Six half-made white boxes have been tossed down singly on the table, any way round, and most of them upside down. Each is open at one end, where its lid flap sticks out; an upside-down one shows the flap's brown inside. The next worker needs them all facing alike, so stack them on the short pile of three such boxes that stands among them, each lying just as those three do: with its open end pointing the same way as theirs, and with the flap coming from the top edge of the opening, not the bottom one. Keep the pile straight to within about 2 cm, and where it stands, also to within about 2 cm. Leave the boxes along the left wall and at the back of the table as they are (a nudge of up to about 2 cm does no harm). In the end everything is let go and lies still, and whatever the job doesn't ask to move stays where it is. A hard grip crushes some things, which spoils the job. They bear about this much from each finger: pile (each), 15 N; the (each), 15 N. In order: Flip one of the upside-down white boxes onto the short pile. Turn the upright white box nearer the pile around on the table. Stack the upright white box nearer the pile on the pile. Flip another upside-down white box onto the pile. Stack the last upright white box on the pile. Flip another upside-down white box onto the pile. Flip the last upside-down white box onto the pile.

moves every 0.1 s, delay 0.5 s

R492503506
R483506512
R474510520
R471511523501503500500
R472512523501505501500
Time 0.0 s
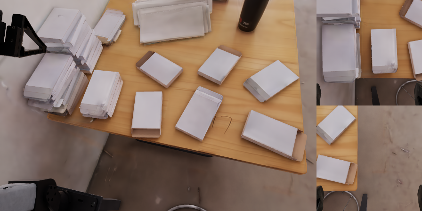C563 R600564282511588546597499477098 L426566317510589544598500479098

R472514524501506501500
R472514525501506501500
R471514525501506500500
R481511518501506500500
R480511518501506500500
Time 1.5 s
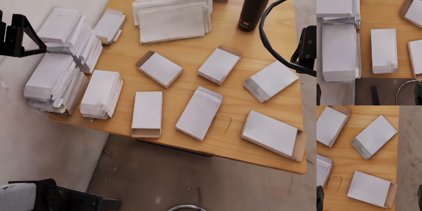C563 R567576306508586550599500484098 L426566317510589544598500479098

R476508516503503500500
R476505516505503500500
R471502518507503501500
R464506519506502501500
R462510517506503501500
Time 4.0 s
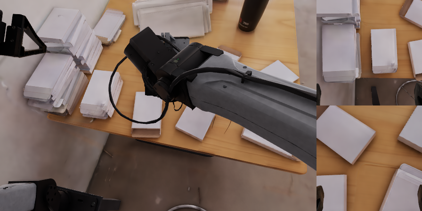C563 R500611323506579561600498493098 L426566317510589544598500479098

R476508505507501502500
R478507505507501501500
R479506505507501501500
R484503504506501501500
R487503504505502501500
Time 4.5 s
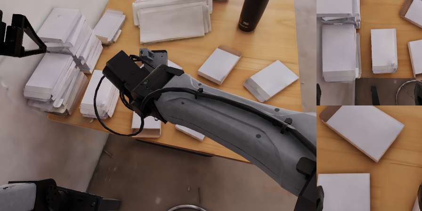C563 R489618323505576564600498495098 L426566317510589544598500479098

R488502504505502502500
R488502504505502502500
R490503503504502502500
R491504503504502501500
R492503503503502502500
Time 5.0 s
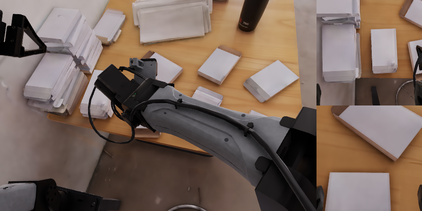C563 R483623323504574567600498497098 L426566317510589544598500479098

R493504502503502502500
R493504502503502502500
R494504501503502501500
R495505500502502501500
R495503500503502501500
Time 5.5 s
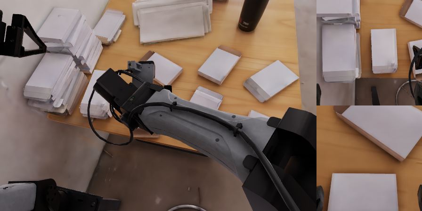C563 R482626324503573568600498497098 L426566317510589544598500479098

R495502500503502501500
R496502500502502501500
R497503499
R497503500
R498501501
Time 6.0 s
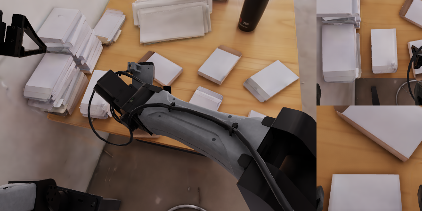C563 R481627324503572569600499497098 L426566317510589544598500479098

hold
R499498501
R499497501
R499498501
R499498501
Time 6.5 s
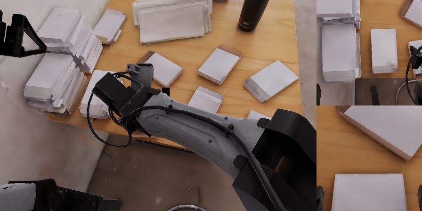C563 R480628324503572570600499496098 L426566317510589544598500479098

R499498501
R499498501
R499498501
R499498501
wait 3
R499501499
R499502499500501499500
R499504499
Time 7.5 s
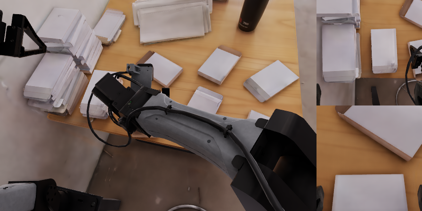C563 R480628324503571570600500495098 L426566317510589544598500479098

R499507498
R501509498
R501509498
R501506499
R501505499
R501504499
R501504499
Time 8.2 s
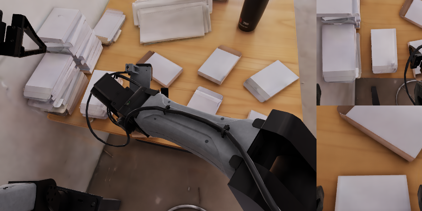C563 R479628325504571570600500495098 L426566317510589544598500479098

R501504499
R501503499
R501503498
R501503498
R501502498
R502503499
R502503499
R502503499
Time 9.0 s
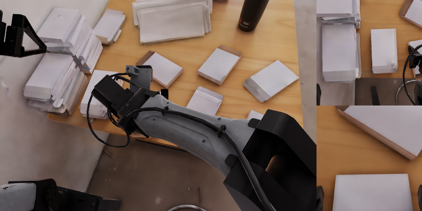C563 R479629325504571570600499495098 L426566317510589544598500479098

R502503499
R502505499
R502508499
R502509499
R502510499
R501510500
R501509500
R501509500
